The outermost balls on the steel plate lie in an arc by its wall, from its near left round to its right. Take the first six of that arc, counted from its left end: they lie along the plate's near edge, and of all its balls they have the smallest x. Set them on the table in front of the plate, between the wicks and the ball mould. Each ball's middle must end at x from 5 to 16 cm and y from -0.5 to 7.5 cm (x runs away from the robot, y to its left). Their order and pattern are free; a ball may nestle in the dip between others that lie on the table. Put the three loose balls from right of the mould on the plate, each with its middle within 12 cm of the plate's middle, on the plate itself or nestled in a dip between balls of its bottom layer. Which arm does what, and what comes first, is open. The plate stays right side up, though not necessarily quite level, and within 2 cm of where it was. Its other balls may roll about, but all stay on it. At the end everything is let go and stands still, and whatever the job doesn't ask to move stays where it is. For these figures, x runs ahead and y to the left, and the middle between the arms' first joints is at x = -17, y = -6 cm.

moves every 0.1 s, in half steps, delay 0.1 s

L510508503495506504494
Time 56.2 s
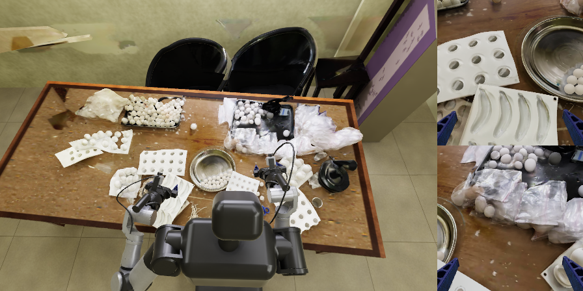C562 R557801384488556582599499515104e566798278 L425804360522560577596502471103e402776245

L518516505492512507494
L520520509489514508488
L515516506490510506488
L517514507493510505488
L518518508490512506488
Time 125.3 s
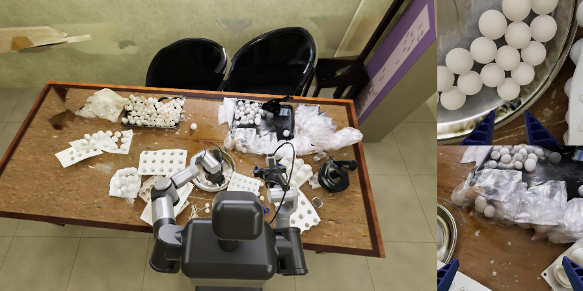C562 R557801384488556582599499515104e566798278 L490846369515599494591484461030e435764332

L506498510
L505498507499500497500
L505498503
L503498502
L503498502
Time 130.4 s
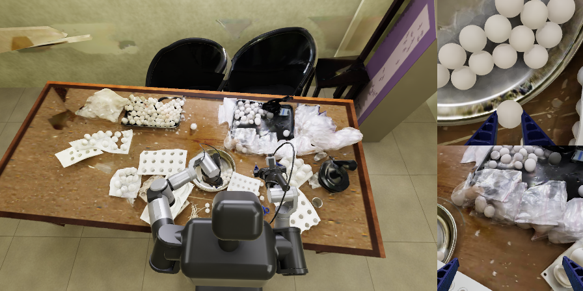C562 R557801384488556582599499515104e566798278 L485846364510599497593490464023e429764330

L487502474502500505500
L486502476503498504500
L489502482
L490502481501498503500
L488504480
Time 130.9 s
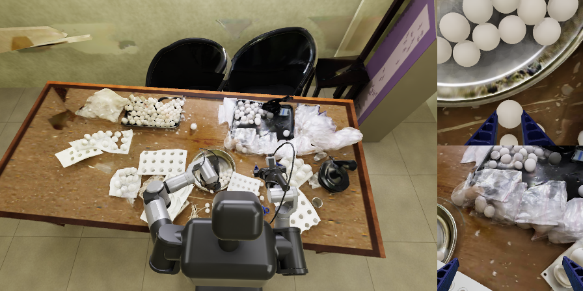C562 R557801384488556582599499515104e566798278 L481847359506600499594494466023e424765328

L488506477500500504500
L487504482502498505500
L489504482
L491504483501498503500
L493504484
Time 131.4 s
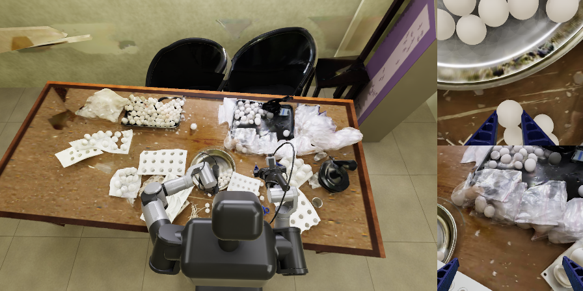C562 R557801384488556582599499515104e566798278 L478848354502600499594498467023e422766327

L493502487501500503500
L492502489
L498504492
L498508495
L499508497
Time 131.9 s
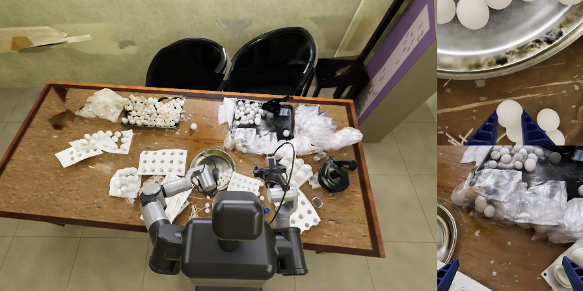C562 R557801384488556582599499515104e566798278 L476850351501600500594499467023e420767326

L499508497
L499508497
L499508497502498501500
L501508498
L503506495
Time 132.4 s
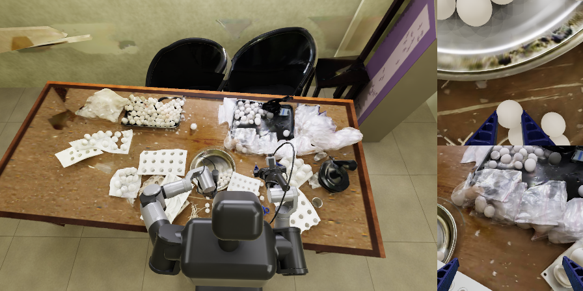C562 R557801384488556582599499515104e566798278 L475852351500600500595500468023e420768325

L502506497
L502508497
L501508498
L500508496
L501506498
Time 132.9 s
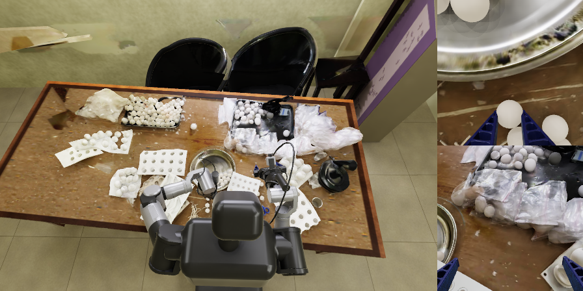C562 R557801384488556582599499515104e566798278 L475854350500600500595500468023e420769324

L503502499500500500514
L502500501500500500507
hold
hold
hold
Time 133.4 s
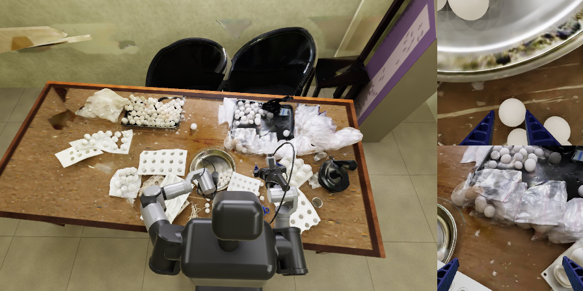C562 R557801384488556582599499515104e566798278 L475855350500600500595500468030e420769324

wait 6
L502486501
L503476502
L503470504
L507476508500496500500
L514482517500494500500
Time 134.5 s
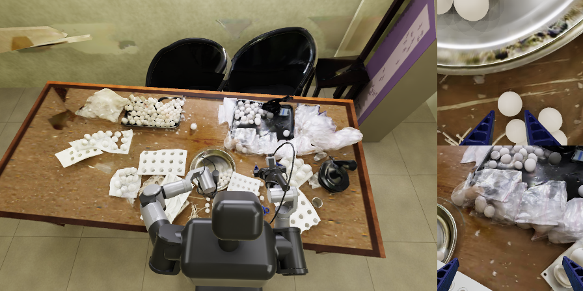C562 R557801384488556582599499515104e566798278 L476849351500600500595500468030e421767325

L517484519500494500500
L517484519500492500500
L517486519500492500500
L511492513
L511496513500494500500
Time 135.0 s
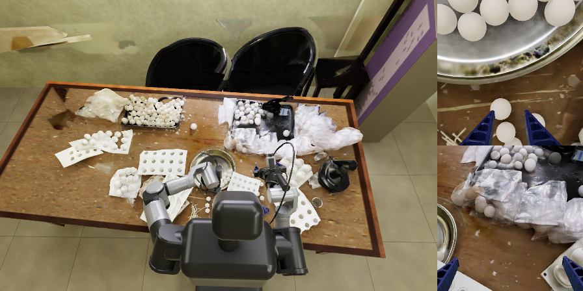C562 R557801384488556582599499515104e566798278 L481846355500600500597500474030e426766328

L515500518500492500500
L520500522500492500500
L520500522500492500500
L520500522500492500500
L520500522500492500500
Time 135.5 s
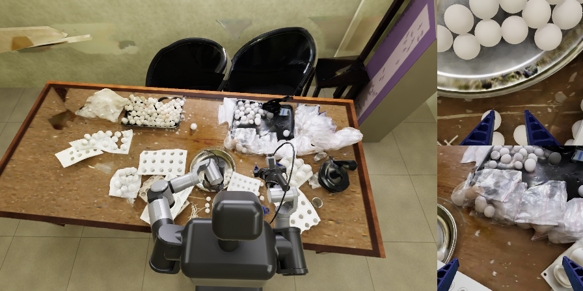C562 R557801384488556582599499515104e566798278 L485846360500600500598500479030e431766330

L513500514
L513500514500494500500
L515502518500492500500
L519500520500492500500
L517500519500494500500
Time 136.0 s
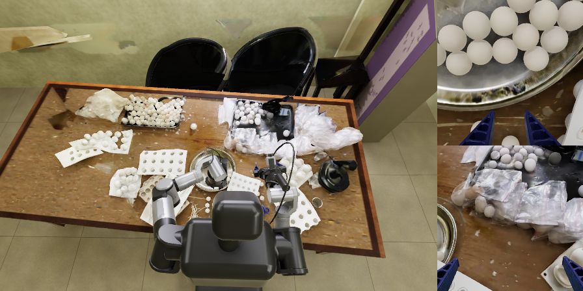C562 R557801384488556582599499515104e566798278 L489846364500600500599500485030e436765332

L515500518501494498500
L512500516
L511500513500496500500
L511500513500496500500
L509500509
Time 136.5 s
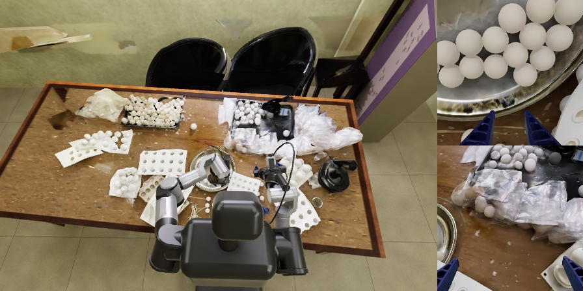C562 R557801384488556582599499515104e566798278 L492846367500600500599500489030e441765333

L507500508500496500500
L509500509
L509500509500496500500
L507502508
L507502508
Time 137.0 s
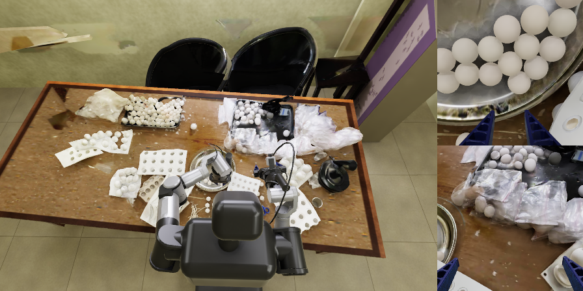C562 R557801384488556582599499515104e566798278 L494846369500600500600500491030e444764334

L507500508500498500500
L508500507500496500500
L508500507
L507500508
L507500508501496498500
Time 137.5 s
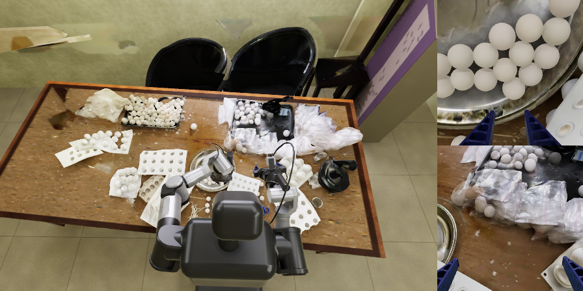C562 R557801384488556582599499515104e566798278 L496846371500600500600500493030e447764334

L507500508
L505500507
L505500507
L503502504
hold
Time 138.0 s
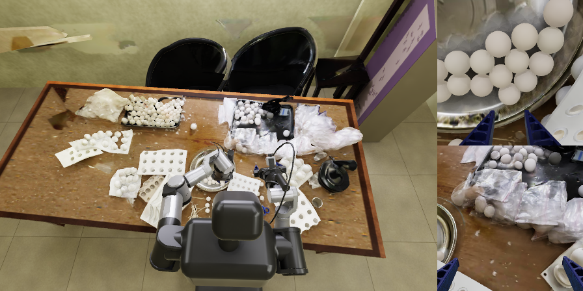C562 R557801384488556582599499515104e566798278 L497846372500600500600500494030e449763334

hold
hold
L500508500
L498514499
L497516498
L494516499
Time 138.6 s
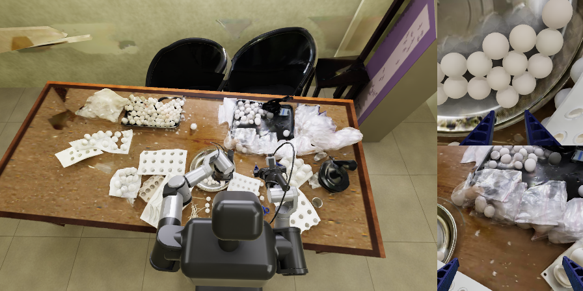C562 R557801384488556582599499515104e566798278 L497848372501600500600499494030e449764334

L496514500
L497514498
L498512499
L498512499
L497512501
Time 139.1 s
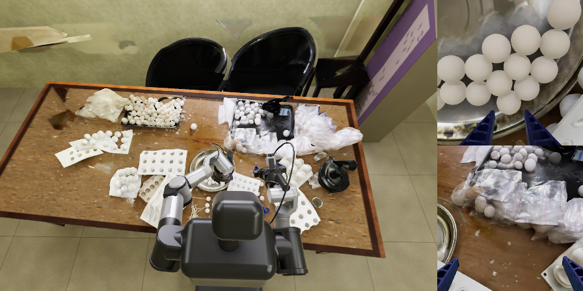C562 R557801384488556582599499515104e566798278 L497850372501600500600499494030e450765333

L496512500
L496512500
L498512499
L498512499
L498512499
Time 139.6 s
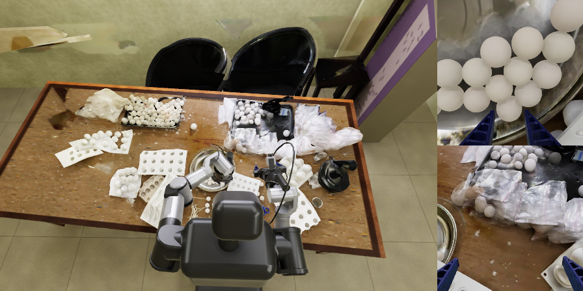C562 R557801384488556582599499515104e566798278 L497853372501600500600499494030e451765333

L498512499
L498512499
L496508500501498503494e500492504
L497506498501498503494e499490506
L497502498499500502488
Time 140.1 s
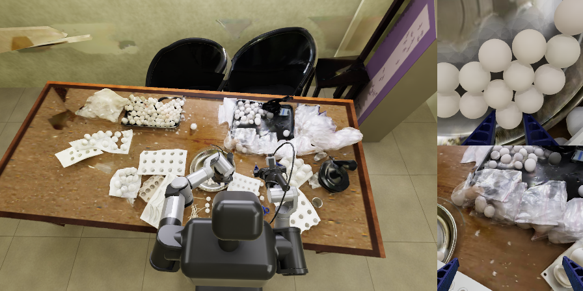C562 R557801384488556582599499515104e566798278 L497854372500600501600500495025e452765333

L497502501500500500488
L497502501500500500488
L497502501500500500494
L497502501500500500494
L497502501500500500494
